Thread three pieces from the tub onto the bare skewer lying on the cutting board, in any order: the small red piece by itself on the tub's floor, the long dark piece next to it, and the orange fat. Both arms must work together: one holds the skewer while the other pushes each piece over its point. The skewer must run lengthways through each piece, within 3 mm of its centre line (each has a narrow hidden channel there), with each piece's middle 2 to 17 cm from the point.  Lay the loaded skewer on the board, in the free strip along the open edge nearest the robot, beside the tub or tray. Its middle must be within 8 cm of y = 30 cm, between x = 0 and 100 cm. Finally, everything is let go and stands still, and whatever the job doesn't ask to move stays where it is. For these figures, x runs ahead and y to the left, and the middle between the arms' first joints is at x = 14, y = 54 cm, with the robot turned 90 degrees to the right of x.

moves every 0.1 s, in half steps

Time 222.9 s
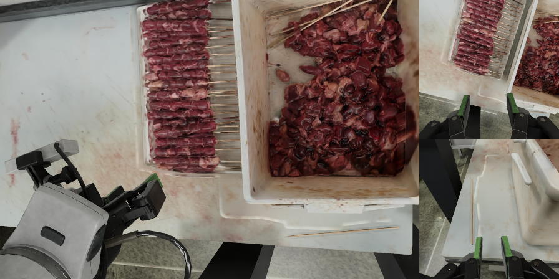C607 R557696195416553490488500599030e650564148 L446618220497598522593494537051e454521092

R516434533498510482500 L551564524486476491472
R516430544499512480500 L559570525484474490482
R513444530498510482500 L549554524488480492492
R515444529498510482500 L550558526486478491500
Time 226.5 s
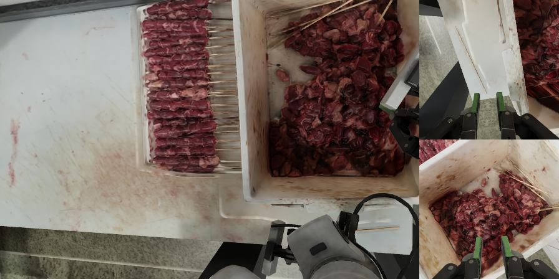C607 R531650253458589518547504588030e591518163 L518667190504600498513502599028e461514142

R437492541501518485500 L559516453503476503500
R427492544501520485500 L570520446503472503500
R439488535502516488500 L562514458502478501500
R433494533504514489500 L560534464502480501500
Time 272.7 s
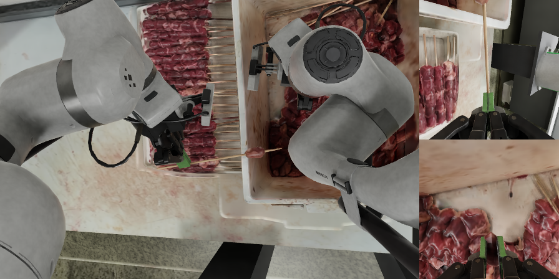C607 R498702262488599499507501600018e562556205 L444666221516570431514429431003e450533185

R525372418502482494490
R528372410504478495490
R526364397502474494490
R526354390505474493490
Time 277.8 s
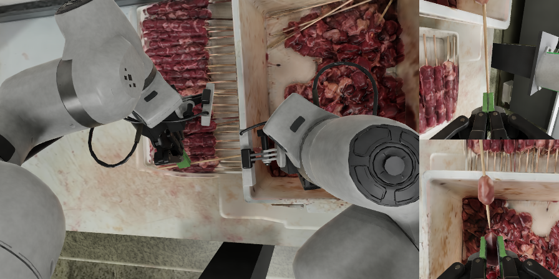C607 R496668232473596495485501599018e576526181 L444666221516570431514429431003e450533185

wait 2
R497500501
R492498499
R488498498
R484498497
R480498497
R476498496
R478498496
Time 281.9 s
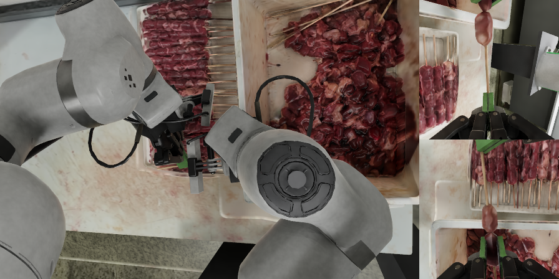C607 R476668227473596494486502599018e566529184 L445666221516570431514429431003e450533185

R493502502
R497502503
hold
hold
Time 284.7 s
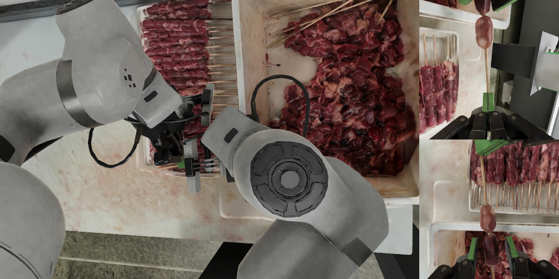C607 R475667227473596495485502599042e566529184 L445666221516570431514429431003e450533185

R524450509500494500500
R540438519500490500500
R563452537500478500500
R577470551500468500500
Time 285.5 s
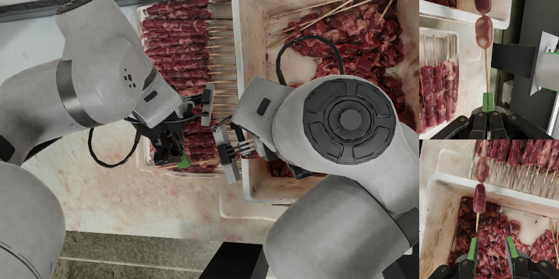C607 R492661237478597489464502593042e577527183 L445666221516570431514429431003e450533185

R548502551497462509500
R552504557497458509500
R543504552497462508500
R542510555497458509500
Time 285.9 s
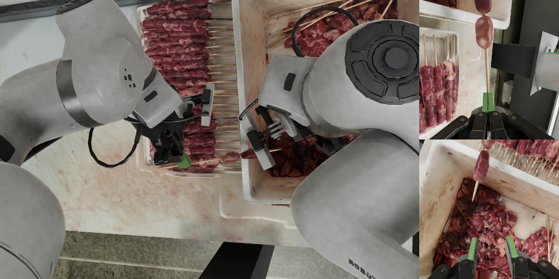C607 R501662244480597484448503585042e582531186 L445666221516570431514429431003e450533185

R544518556497454509500
R540532555497448509500
R537542556497446509500
R527554550497444509500
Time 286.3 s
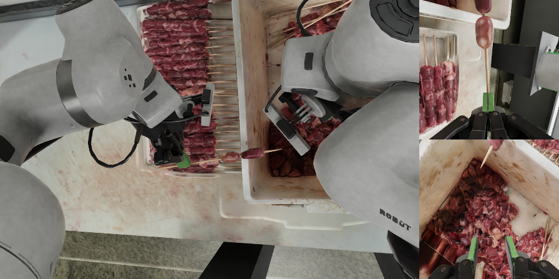C607 R508666251484596479429504570042e587537192 L445666221516570431514429431003e450533185

R515562546497444509500
R505572540497444509500
R497576537497444508500
R494580536497444508500
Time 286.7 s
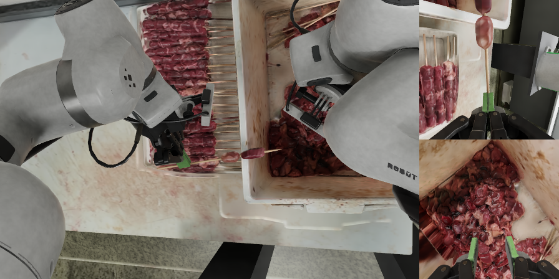C607 R512675255489596474413503549042e588546200 L445666221516570431514429431003e450533185

R494576536497444508500
R492558529497458508500
R492550527497464508500
R495544526498466506500
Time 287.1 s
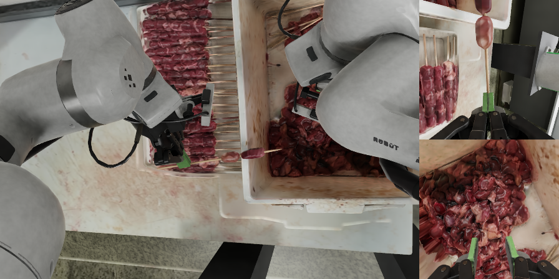C607 R512684258493596471405503530042e586555205 L445666221516570431514429431003e450533185

R498540525498468506500
R496536524498472506500
R495526520498480506500
R496522518499482504500
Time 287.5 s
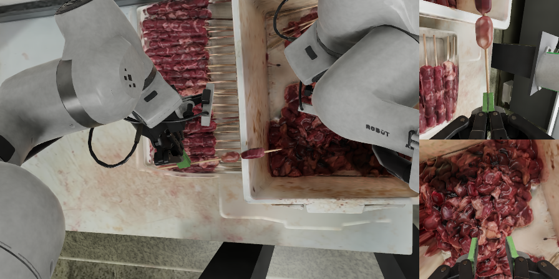C607 R512689260496595470402502520042e585559208 L445666221516570431514429431003e450533185

R497520516499482504500
R497522516499482504500
R495522515499480504500
R497524516501480504500
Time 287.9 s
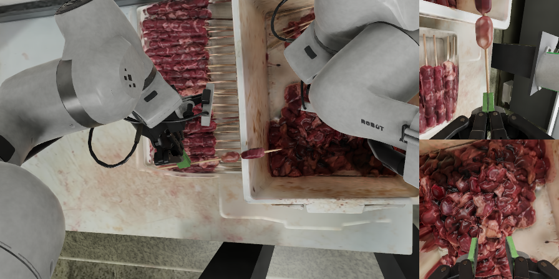C607 R513691261498595470401502513042e584562209 L445666221516570431514429431003e450533185

R495520513501484504500
R496516511498488506500
R497510509498492506500
R497506509499494504500
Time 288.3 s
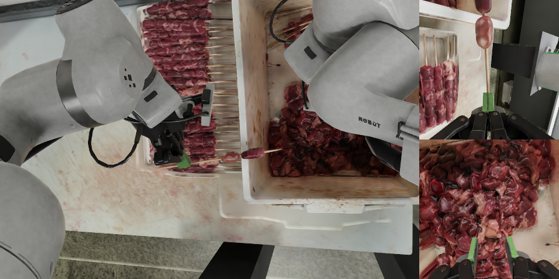C607 R513693261499595470400502510042e584564210 L445666221516570431514429431003e450533185

R495504507499494504500
R495504507499494504500
R496504505499494504500
R497504503
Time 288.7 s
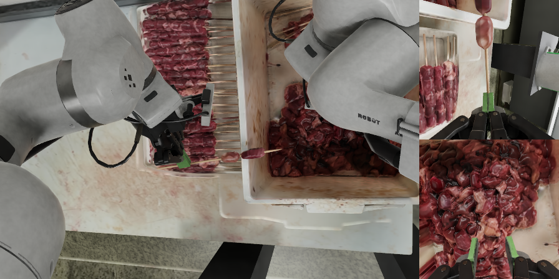C607 R512693262499595469400501507042e583564210 L445666221516571431514429431003e450533185

hold
hold
hold
hold
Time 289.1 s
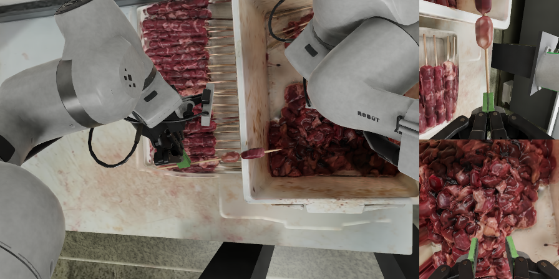C607 R512694262498595469400500506042e583565210 L445666221516571431514429431003e450533185

R499496497
R499496497
R499496497
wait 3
R499504485500506500506
R498514470500510500506
R500524470500508500500
R500534477502508501500
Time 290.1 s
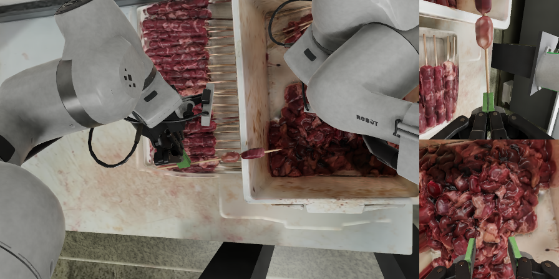C607 R512695260498595468400501508048e583565211 L445666221516571431514429431003e450533185

R500540489504506501500
R497544497504506501500
R494536500504506501500
R492536504504504501500
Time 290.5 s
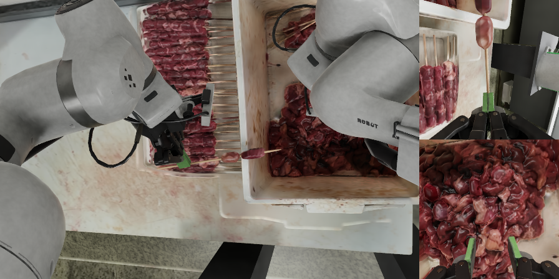C607 R513699258498594467400501509048e583567211 L444666221516570431514429431003e450533185

R493534508504504501500
R493532513506504500500
R493532513506504500500
R492532510506502500500
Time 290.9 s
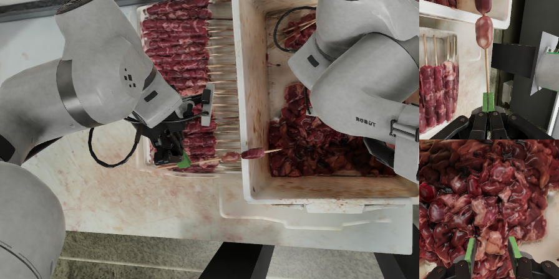C607 R513703258498594467400501509048e582569212 L444666221516570431514429431003e450533185

R492530510506502500500
R494528511506502500500
R494528511506502500500
R496524511506502500500
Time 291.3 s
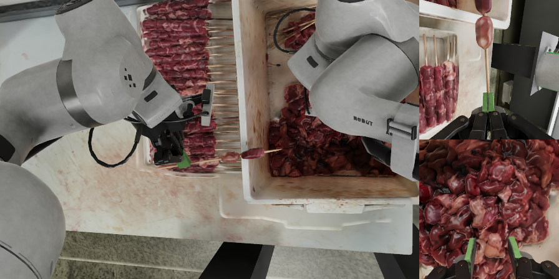C607 R513705258497594466400501510048e582570212 L444666221516571431514429431003e450533185

R496524511506502500500
R496520511506502500500
R496518511506502500500
R496516511508500501500
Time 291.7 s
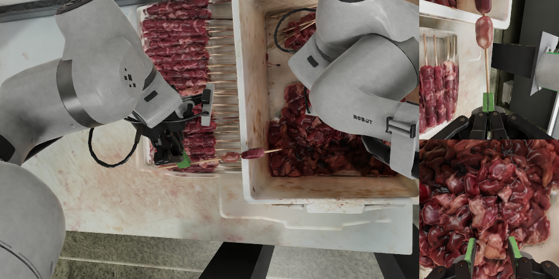C607 R513706258497594466401501510048e582571213 L444666221516571431514429431003e450533185

R496514511508500501500
R496514511506500500460
R495512507504502499460
R497508503503502499460
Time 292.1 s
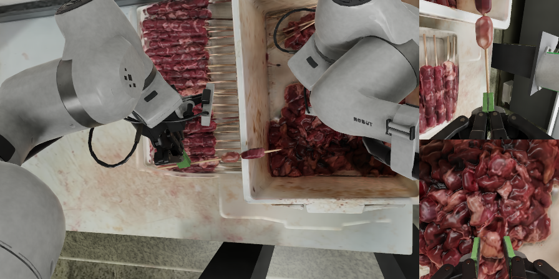C607 R512707259497595468400500510035e582572213 L444666221516571431514429431003e450533185

R497504503502502501465
R497502501502502501470
R497502501502500501470
R497502501502500501470
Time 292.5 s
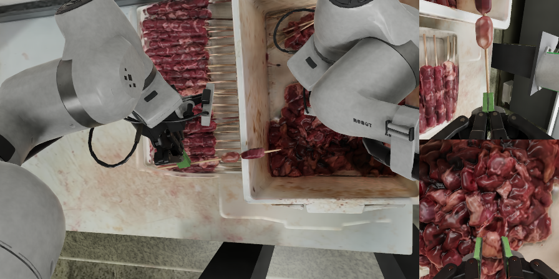C607 R512707259498595469401501510030e582572213 L444666221516571431514429431003e450533185

hold
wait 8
R500494500
R500490500
R500472500
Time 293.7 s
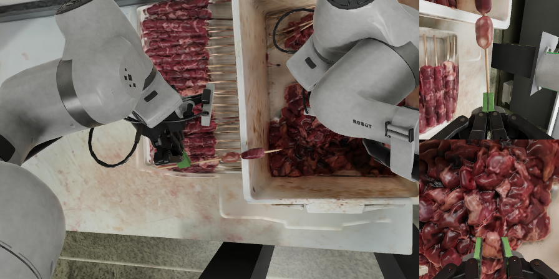C607 R512707259497595470401500510030e582572213 L444666221516571431514429431003e450533185

R502454501499504502490
R498428493497516501490
R500406481498526499490
R503402461494538498490
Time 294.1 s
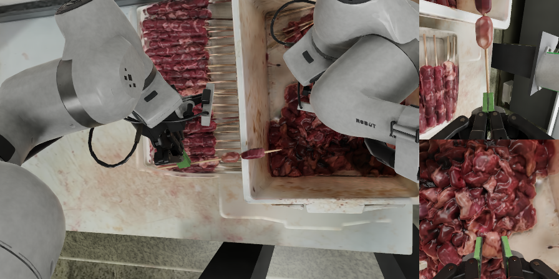C607 R509702262492596472402498519030e584569212 L444666221516571431514429431003e450533185

R507404445494544498490
R509414433492548497490
R511422427493550495490
R512428426493550495490
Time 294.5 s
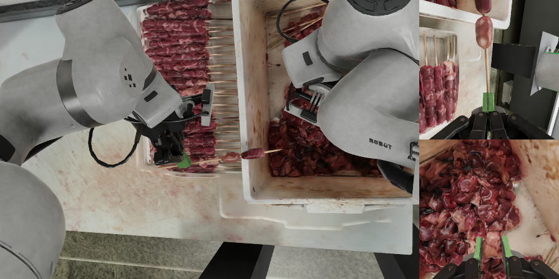C607 R506693257484596475409496542030e587560208 L444666221516571431514429431003e450533185

R512430426493550495490
R511430427493552495490
R513432428493552495490
R515432429494552494490
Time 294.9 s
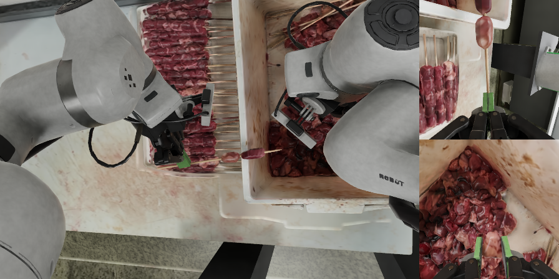C607 R503686251476595479424494565030e589552203 L444666221516571431514429431003e450533185

R517434429494552494490
R517434429494552494490
R518436432494550492490
R520438433494550492490
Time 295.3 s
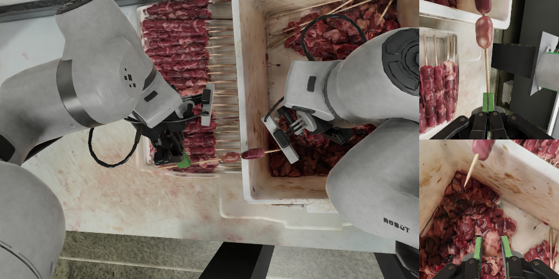C607 R500678245469594485444494582030e589543197 L444666221516571431514429431003e450533185

R520442433494552492490
R517444434495550490490
R517448434495548490490
R516460442496536488490
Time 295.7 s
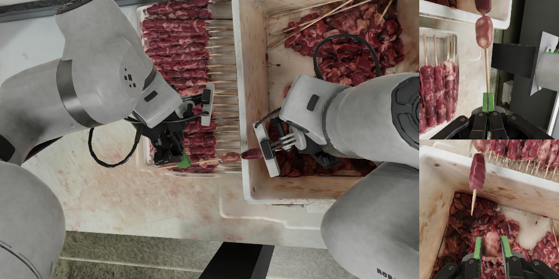C607 R498671239465593491463495593030e588535191 L444666221516571431514429431003e450533185

R517472453496524488490
R518482462498516489490
R520490473497510490490
R515494476497508490490
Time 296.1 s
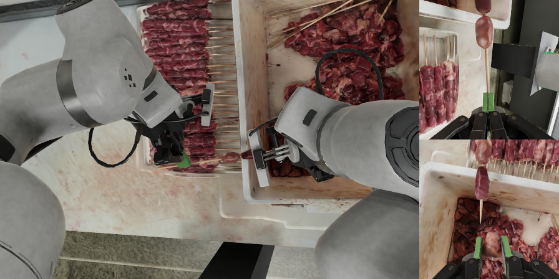C607 R496668235466594495473496596030e585531186 L444666221516571431514429431003e450533185

R511496476496506492490
R504494476496504492490
R504494476497502490490
R508496477497502490490
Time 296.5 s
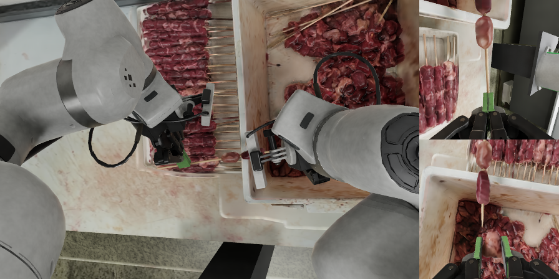C607 R495668234465594495474496597029e584530186 L444666221516571431514429431003e450533185

R511496481497502490490
R516496485497502490490
R518496485497502490490
R520496486497502490490
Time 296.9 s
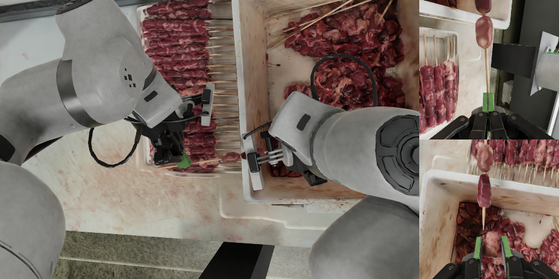C607 R494668233465594495475496597029e583530186 L444666221516571431514429431003e450533185

R520496486497502490490
R517496487499500491490
R517496489499498491490
R511498493500496494490
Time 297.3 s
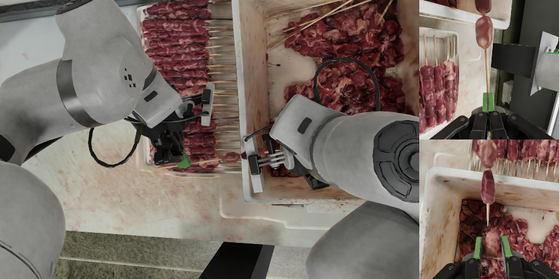C607 R496668232468595494476498597029e582528183 L444666221516571431514429431003e450533185

R506500496
R503500499
hold
hold
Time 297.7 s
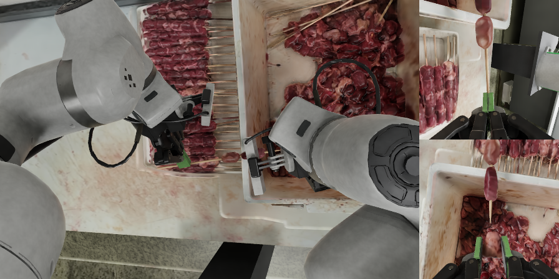C607 R497667232470595495475498597029e581527182 L444666221516571431514429431003e450533185

R497502501
R497502501
R497502501
R497502501
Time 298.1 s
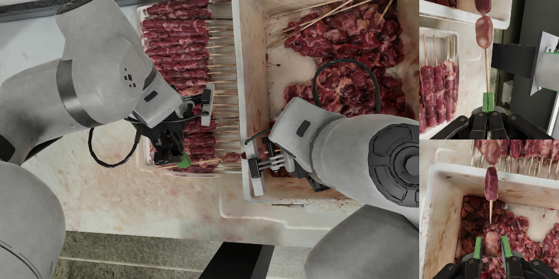C607 R497667232470595494474498597029e581527182 L445666221516571431514429431003e450533185

R497502501
R497502501
R497502501
R496502501
R495500502
R495500502
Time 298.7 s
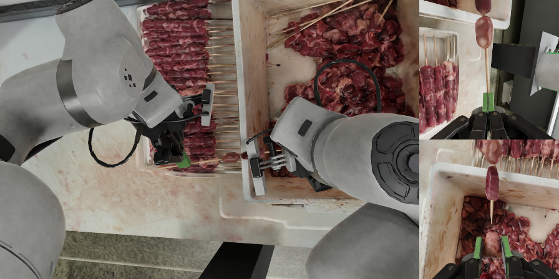C607 R497668231469595494474498597029e581528183 L445666221516571431514429431003e450533185

R496498505
R497498503
hold
hold
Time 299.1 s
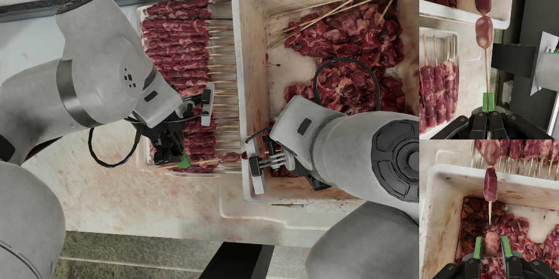C607 R497668232469595494474498597029e581528183 L445666221516571431514429431003e450533185

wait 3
R499502497499506502490
R498504495497510503490
R498504495497510503490
R498504493497510501490
R500502494497508501490
R499502496500506500490
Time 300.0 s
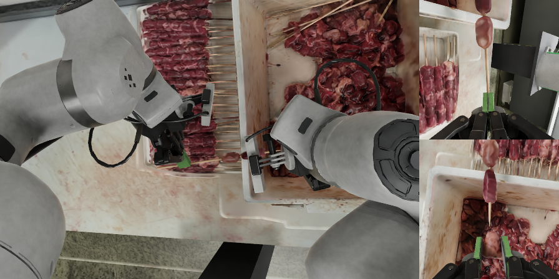C607 R496668232468594493476499597029e582528183 L445666221516571431514429431003e450533185

R499502496500506500490
R499502496500506500490
R500502494
R502502494
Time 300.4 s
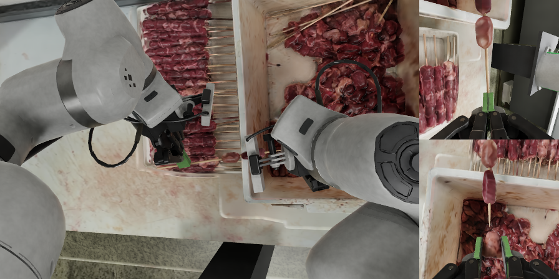C607 R496668231467594494478499597029e582528183 L445666221516571431514429431003e450533185

hold
hold
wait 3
R497498501
R492500499
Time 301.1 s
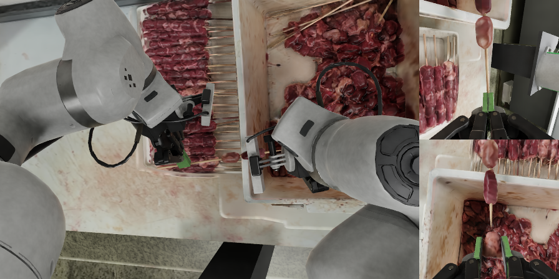C607 R496668231467594494479499598029e582528183 L445666221516571431514429431003e450533185

R488500498
R485500499
R487500502
R486498504
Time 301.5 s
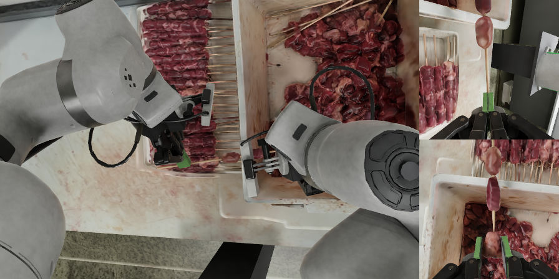C607 R494668229467594494478499598029e580528184 L445666221516571431514429431003e450533185

R491498507
R495498509
R499498510
R499498510
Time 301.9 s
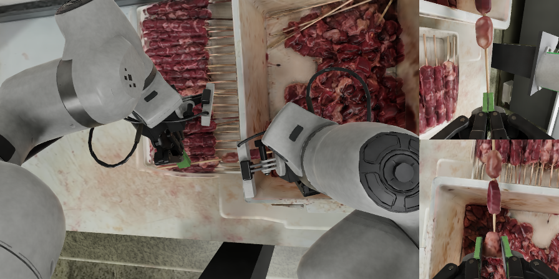C607 R493668229467594494478499598030e580528184 L445666221516570431514429431003e450533185

R499498510
R499498508
R500498506
hold
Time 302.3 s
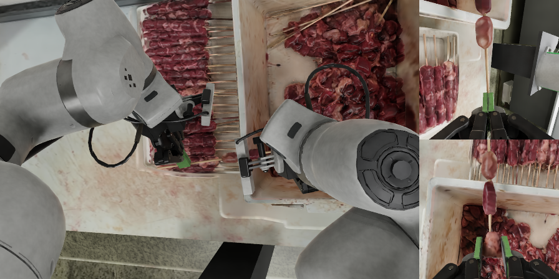C607 R492668231467594495479498598030e579528184 L445666221516570431514429431003e450533185

hold
R503502497
R503502497
R503502497
R503502497
hold
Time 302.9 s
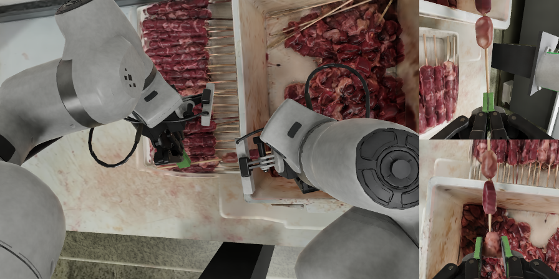C607 R493668230468594494478499598030e579528184 L445666221516570431514429431003e450533185

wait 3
R496500499
R492500497
R482500496
R476498496
R466498494
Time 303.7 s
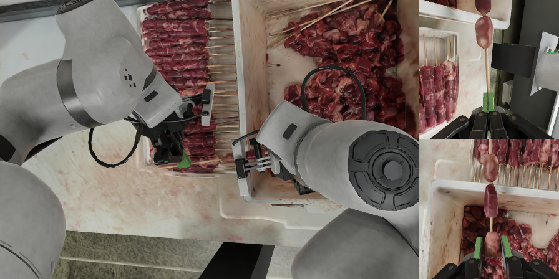C607 R492668230468595494478499598030e578528184 L444666221516570431514429431003e450533185

R462498495
R457500495
R457500495
R457500495
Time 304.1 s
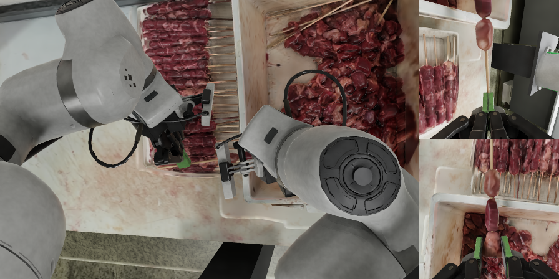C607 R485668228468595494478499598030e574529184 L444666221516570431514429431003e450533185

R459500496
R463502497
R467502499
R475504499
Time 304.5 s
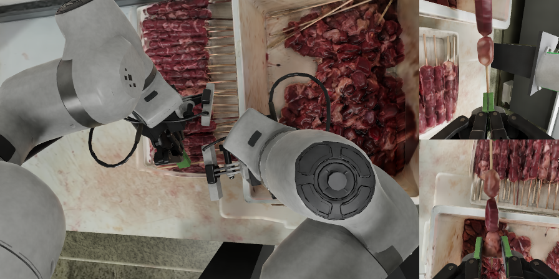C607 R481667228469595495478498598030e571529184 L444666221516570431514429431003e450533185

R481504500
R487506500
R491506501
R493506502497500503525
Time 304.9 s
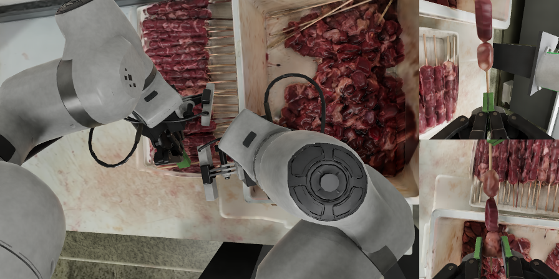C607 R480667228469595495478498598030e570529184 L444666221516570431514429431003e450533185

R494506500497500503525
R494506500497500503525
R494506500497500503518
R494506498497500501508
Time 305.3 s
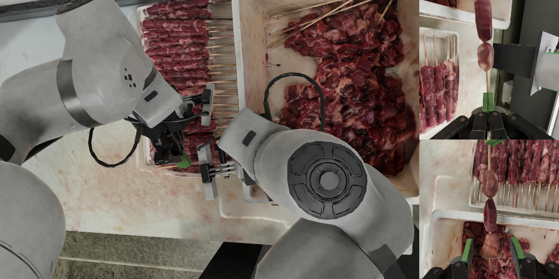C607 R479667228468595495479498598054e570529185 L444666221516570431514429431003e450533185

R496506499
R498504499
hold
hold
